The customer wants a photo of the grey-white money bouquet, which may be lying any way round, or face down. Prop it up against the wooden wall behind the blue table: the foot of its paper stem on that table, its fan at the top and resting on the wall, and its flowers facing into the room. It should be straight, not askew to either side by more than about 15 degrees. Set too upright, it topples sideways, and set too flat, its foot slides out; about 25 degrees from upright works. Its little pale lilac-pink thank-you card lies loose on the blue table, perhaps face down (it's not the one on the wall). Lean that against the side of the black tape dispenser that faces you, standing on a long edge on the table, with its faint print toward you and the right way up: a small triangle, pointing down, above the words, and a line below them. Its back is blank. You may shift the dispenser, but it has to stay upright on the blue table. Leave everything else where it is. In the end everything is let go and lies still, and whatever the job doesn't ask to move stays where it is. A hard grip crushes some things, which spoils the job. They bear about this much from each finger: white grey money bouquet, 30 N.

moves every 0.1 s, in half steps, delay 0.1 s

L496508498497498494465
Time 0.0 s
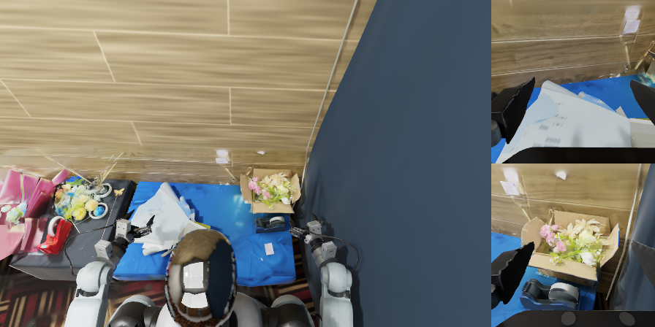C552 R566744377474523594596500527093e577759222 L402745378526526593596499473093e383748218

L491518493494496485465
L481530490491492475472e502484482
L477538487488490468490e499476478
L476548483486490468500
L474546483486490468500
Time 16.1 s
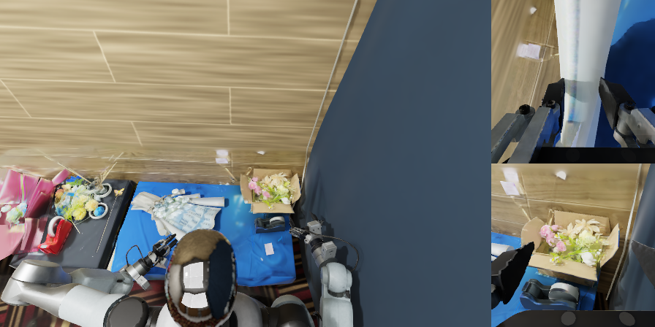C552 R566744377474523594596500527093e577759222 L432791367565507575513597479032e348703295

L497552490496502514500
L499542492492502513500e517496542
L499544494492502517500e517488546
L502538496492502517500
L501532494492502513500
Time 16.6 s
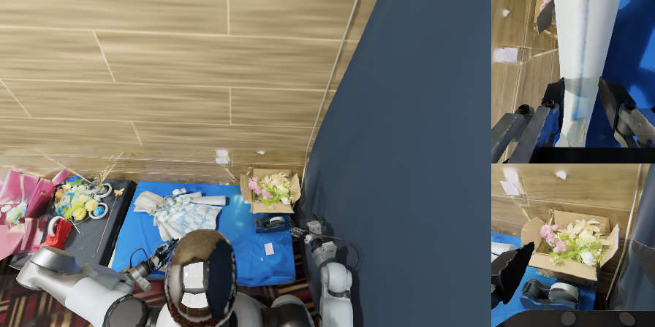C552 R566744377474523594596500527093e577759222 L432804366565520573498597475032e352704305

L500518496495500506500
L500516498495500507500e509490523
L500518498493500509500e509484523
L504518498491502511500
L500518498491502511500
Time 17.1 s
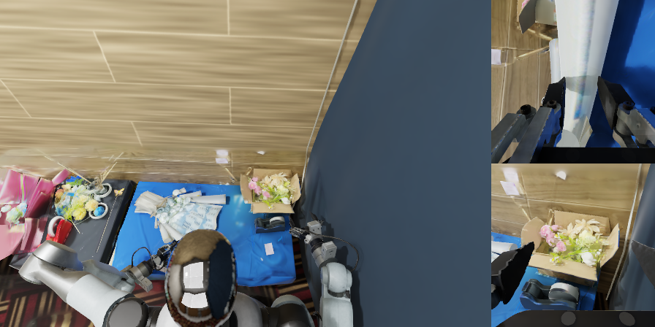C552 R566744377474523594596500527093e577759222 L433808365564529572491595470031e353702308

L500516500493500511500
L500514498495500509500
L500508496
L500504498
L498504498
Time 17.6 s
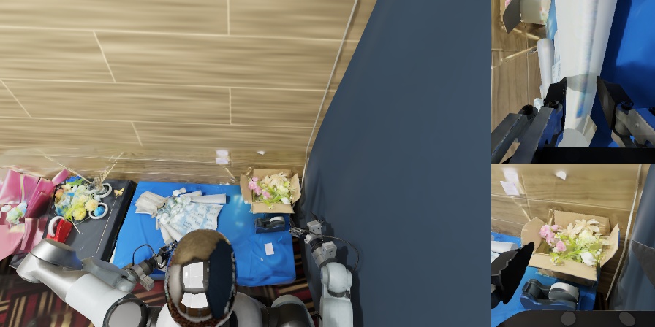C552 R566744377474523594596500527093e577759222 L433810366562534570486593467029e353699308

L498504498498500500505
L498504498
L498504498
hold
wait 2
L500502500500500500518
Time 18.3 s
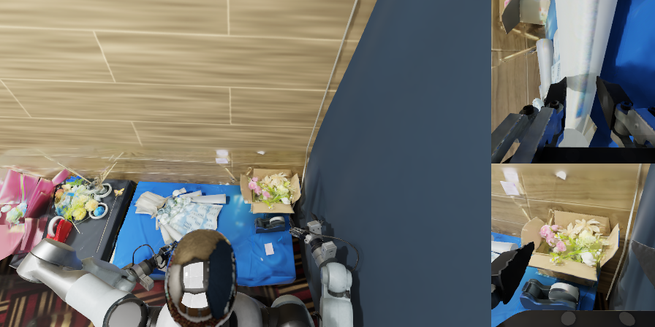C552 R566744377474523594596500527093e577759222 L433810365562535570486593466029e353699308

L500500500500500500518
L500500500500500500514
L500498500500500500505
hold
hold
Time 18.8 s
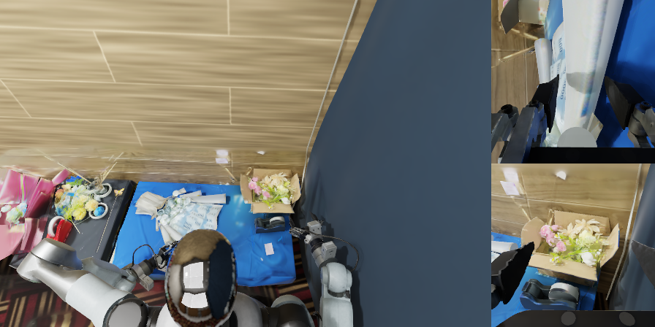C552 R566744377474523594596500527093e577759222 L433811365562535570485593466046e353699308

hold
L496498496
L493496491
L484488482
L477482475
L469462470498498502500
L465444468495498506500
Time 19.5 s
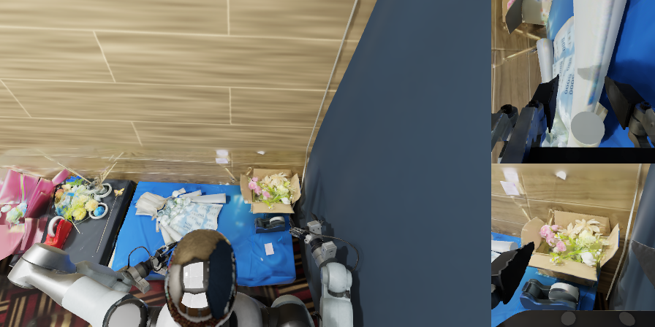C552 R566744377474523594596500527093e577759222 L429807361562536570485593466046e351695303

L480434496490494513505
L497456512491494509505
L505446523488494513500
L499458528479490524500
L513448544481492526500
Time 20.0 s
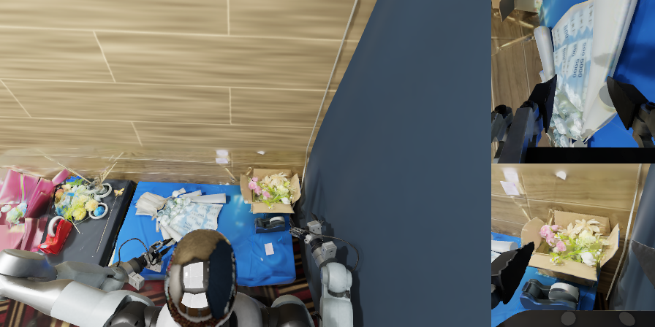C552 R566744377474523594596500527093e577759222 L424796363552550569477586455051e351676294

L517460540479492526500
L517462544479492526500
L517462546479492526500
L515468548479492526500
L514476550481492526500e551454532
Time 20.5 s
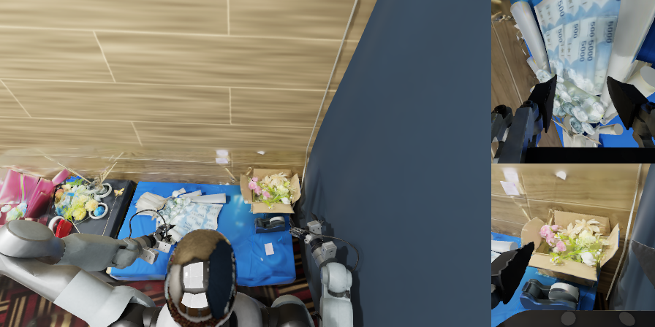C552 R566744377474523594596500527093e577759222 L425787374531574560463567436051e365653304

L512480552481492526500e553464542
L510488552479492526500
L510492555481492526500
L508500555481492526500
L508504555479492526500
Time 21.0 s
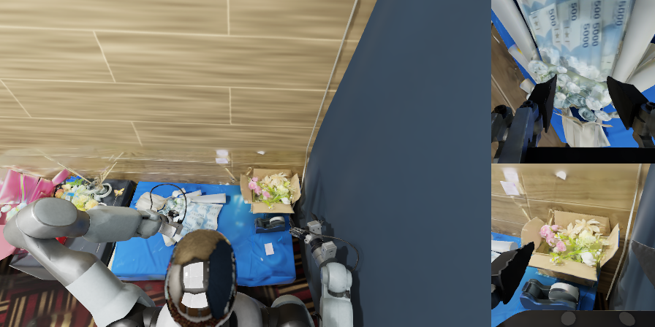C552 R566744377474523594596500527093e577759222 L427785385507589545457543421051e381644316

L505510559479490528500
L505512561481490528500
L507514557483490524500
L506514551486492520500
L503512541488494517500
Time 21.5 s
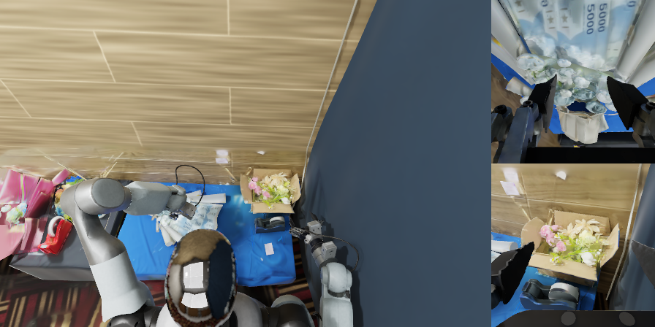C552 R566744377474523594596500527093e577759222 L429789397481595525457515411051e405645334

L503506527493496507500e515524524
L504506521495496506500e504526519
L500510516493496507500
L504508519493498509500
L504506519495498507500
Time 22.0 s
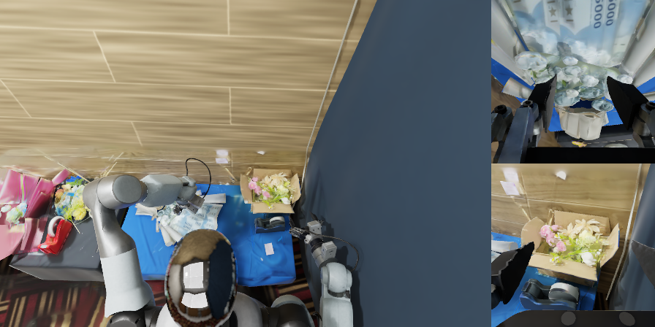C552 R566744377474523594596500527093e577759222 L429791401474595518459506409051e411650340

L504508517495496506500e504528519
L504508515495496507500e500532518
L504508517495496506500
L503504512
L501500506
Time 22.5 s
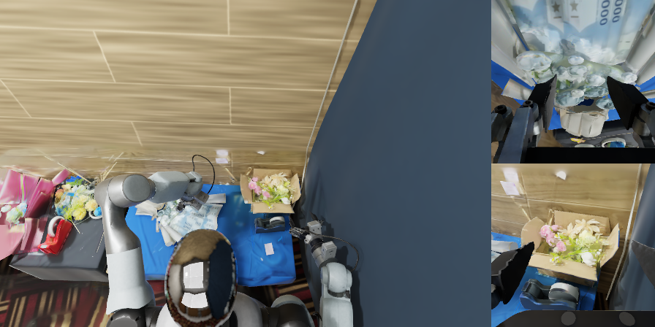C552 R566744377474523594596500527093e577759222 L429793405468594513461499408051e415655344

hold
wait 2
L500508500
L500512500
L500514500
L500512502e485520506
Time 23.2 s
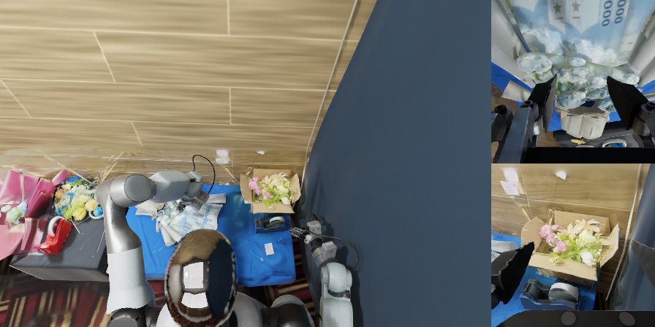C552 R566744377474523594596500527093e577759222 L429794405468594513461499408051e415657345

L498514504e481524508
L498514500
L498514502
L500514504
L498512502
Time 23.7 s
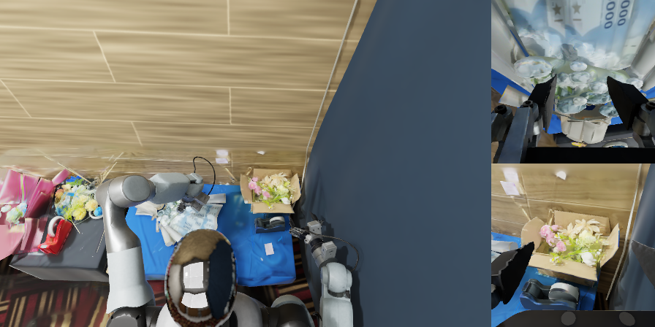C552 R566744377474523594596500527093e577759222 L429798405468594513461499408051e413660347

L498512502e487518505
L498514502e487520507
L498514500
L498512502
L498514504
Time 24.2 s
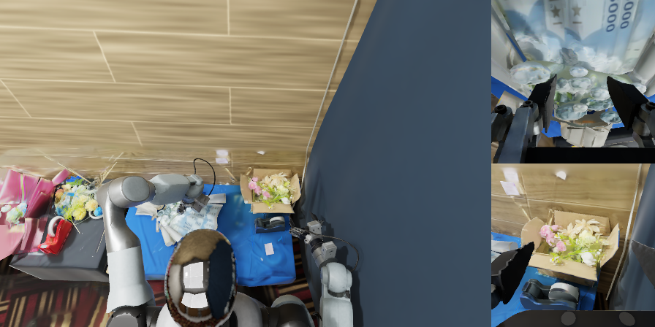C552 R566744377474523594596500527093e577759222 L429800405468594513461499408051e411663348

L498514502
L496514502
L496514504
L496512502e489518505
L494512503e487518505
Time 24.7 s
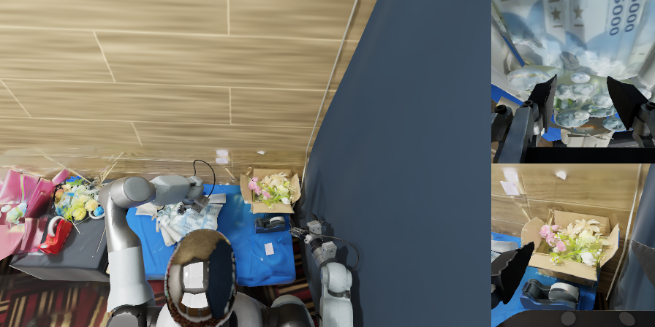C552 R566744377474523594596500527093e577759222 L428804406468594513461499408051e411666349

L496514502
L496512502
L494512503
L494514503
L494514501
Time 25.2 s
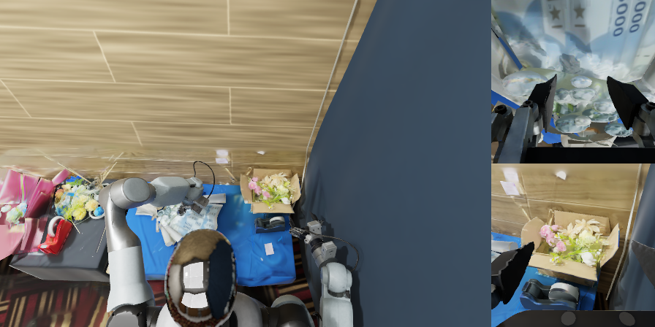C552 R566744377474523594596500527093e577759222 L428807406468594513461499408051e410669349

L492514501
L492514503
L492512503
L492512503
L492514503
